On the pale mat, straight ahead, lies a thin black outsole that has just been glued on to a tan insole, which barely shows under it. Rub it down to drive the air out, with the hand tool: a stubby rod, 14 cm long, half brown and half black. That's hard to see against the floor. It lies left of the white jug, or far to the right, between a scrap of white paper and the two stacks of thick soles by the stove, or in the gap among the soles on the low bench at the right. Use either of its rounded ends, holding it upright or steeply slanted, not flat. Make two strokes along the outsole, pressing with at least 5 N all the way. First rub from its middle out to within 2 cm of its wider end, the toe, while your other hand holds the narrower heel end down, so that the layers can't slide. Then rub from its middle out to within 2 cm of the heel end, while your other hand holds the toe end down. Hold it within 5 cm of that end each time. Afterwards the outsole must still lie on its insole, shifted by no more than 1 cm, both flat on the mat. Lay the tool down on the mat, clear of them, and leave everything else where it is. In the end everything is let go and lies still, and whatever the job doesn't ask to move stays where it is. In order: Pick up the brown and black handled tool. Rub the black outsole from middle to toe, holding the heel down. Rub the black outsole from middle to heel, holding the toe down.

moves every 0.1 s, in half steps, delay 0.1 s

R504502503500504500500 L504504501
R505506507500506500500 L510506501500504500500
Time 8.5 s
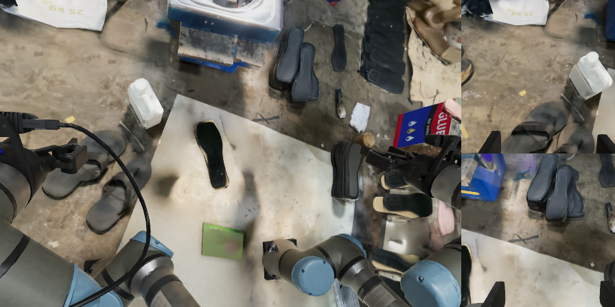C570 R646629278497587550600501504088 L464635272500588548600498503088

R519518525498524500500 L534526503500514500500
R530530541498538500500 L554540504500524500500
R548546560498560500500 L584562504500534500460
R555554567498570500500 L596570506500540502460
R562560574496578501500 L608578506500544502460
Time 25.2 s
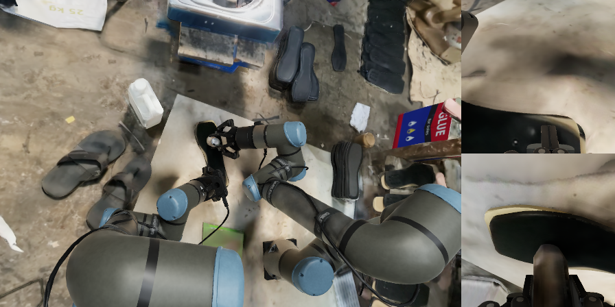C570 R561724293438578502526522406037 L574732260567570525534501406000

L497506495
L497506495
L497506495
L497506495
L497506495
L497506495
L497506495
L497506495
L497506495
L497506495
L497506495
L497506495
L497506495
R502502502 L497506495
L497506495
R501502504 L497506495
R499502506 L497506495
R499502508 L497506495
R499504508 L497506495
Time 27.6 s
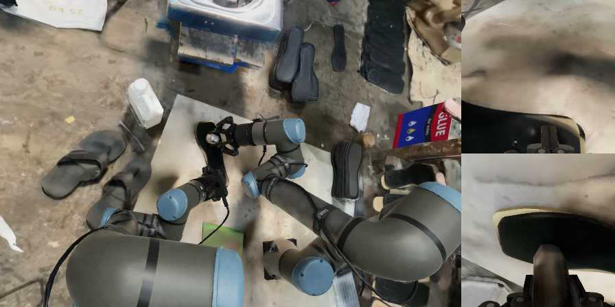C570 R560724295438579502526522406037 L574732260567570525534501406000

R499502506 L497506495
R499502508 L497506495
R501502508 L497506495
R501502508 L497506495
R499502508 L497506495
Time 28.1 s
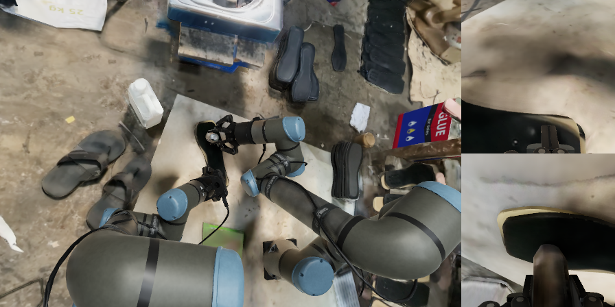C570 R560724296438579502526522406037 L574732260567570525534501406000

R499502508 L497506495
R499502508 L497506495
R501502506 L497506495
R501502506 L497506495
R499502508 L497506495
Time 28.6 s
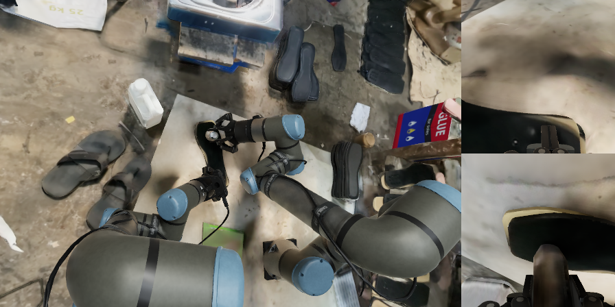C570 R560724298438579502526522406037 L574732260567570525534501406000

R499502508 L497506495
R499504508 L497506495
R501504506 L497506495
R499502508 L497506495
R501502508 L497506495
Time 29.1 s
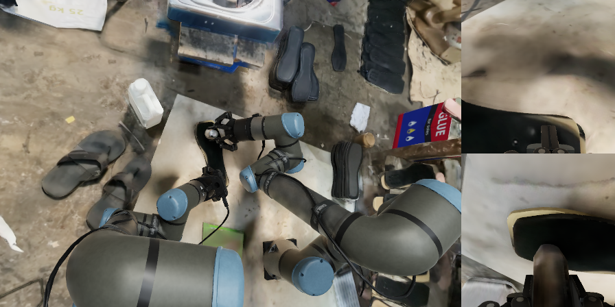C570 R559724299438579502526522406037 L574732260567570525534501406000

R499502508 L497506495
R501504506 L497506495
R499504506 L497506495
R501502506 L497506495
R499502508 L497506495
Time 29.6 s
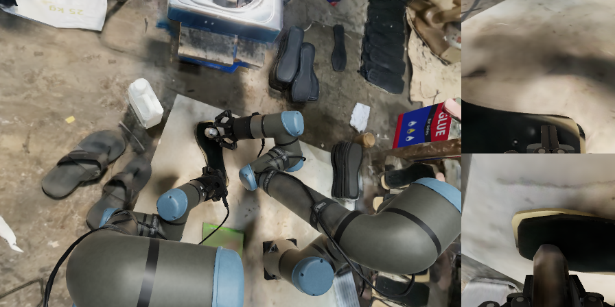C570 R559724301438579502526522406037 L574732260567570525534501406000

R501502508 L497506495
R499502508 L497506495
R501502508 L497506495
R499502508 L497506495
R499504508 L497506495
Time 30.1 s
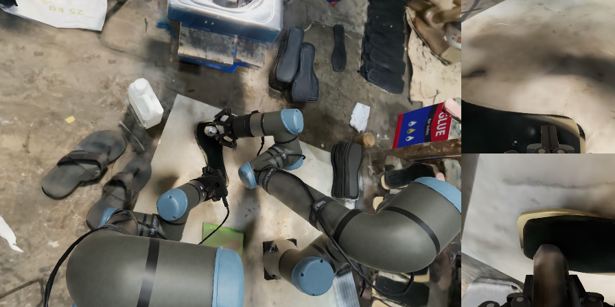C570 R558724302438579502526522406037 L574732260567570525534501406000

R499504506 L497506495
R499504506 L497506495
R501502506 L497506495
R501502508 L497506495
R501502508 L497506495
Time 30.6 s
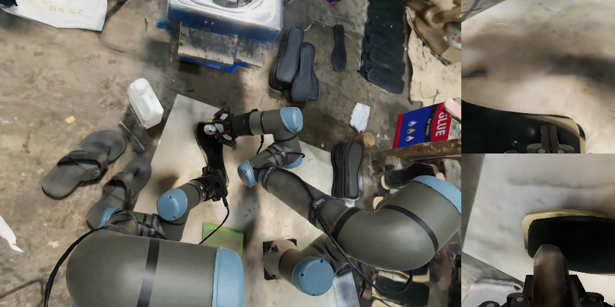C570 R558724303438579502526522406037 L574732260567570525534501406000

R499504508 L497506495
R499504508 L497506495
R499504506 L497506495
R501504506 L497506495
R501504506 L497506495
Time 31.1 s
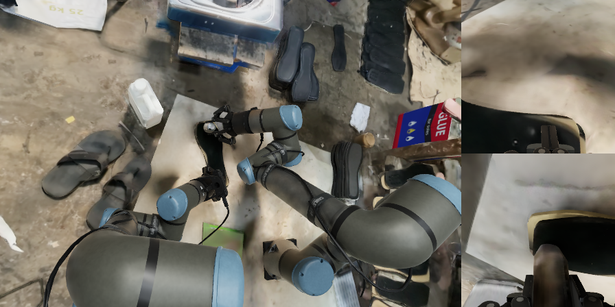C570 R558724305438579502526522406037 L574732260567570525534501406000

R501502508 L497506495
R501504508 L497506495
R501504508 L497506495
R499504508 L497506495
R499504508 L497506495
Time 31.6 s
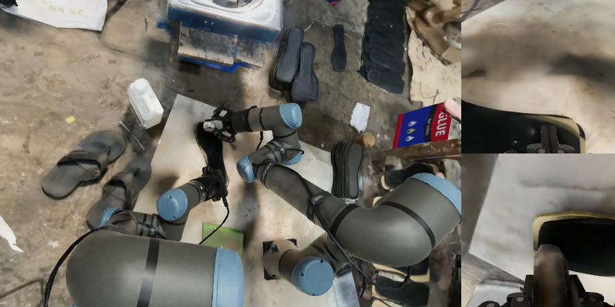C570 R557724306438578502526522406037 L574732260567570525534501406000

R499504506 L497506495
R501504506 L497506495
R501504506 L497506495
R501504508 L497506495
R501504506 L497506495
